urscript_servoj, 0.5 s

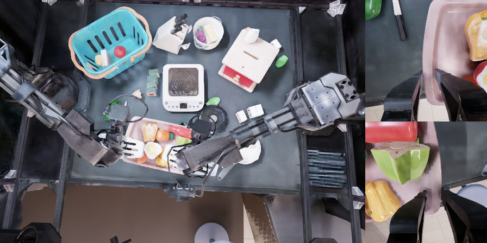R joints 26 31 -27 -1 86 132, -227 -12 129, 1 -1 -100, -27 -96 1, 17. L joints -38 2 17 10 77 -125, -180 189 130, 20 -2 -98, -10 -99 0, 17. Camera -243 5 866, 19 1 -98, 5 -100 0
servoj([0.4525, 0.5391, -0.4771, -0.0126, 1.5040, 2.3092]) # right
rq_move(186) # right
servoj([-0.6616, 0.0349, 0.3031, 0.1690, 1.3384, -2.1900]) # left
rq_move(186) # left

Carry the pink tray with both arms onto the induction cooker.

servoj([0.3319, 0.3255, -0.1541, -0.0021, 1.3840, 2.1149]) # right
rq_move(255) # right
servoj([-0.4760, -0.0068, 0.3355, 0.1825, 1.3213, -2.0892]) # left
rq_move(255) # left
